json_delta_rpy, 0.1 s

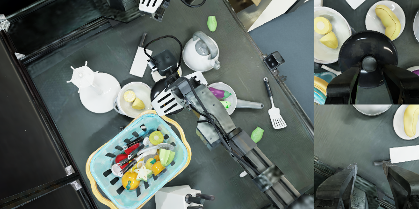R -46 -282 141, -12 18 -98, 81 59 1, 41. L 54 -65 99, 4 -33 -94, -100 -7 -1, 26. Camera 162 39 759, -9 -15 -99, -86 50 0

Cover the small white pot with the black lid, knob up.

{"right": {"grip": 0.67}, "left": {"position": {"x": 7.8, "y": -8.5, "z": 0.0}, "rotation": {"roll": 0.2, "pitch": -0.1, "yaw": -2.4}, "grip": 0.00}}
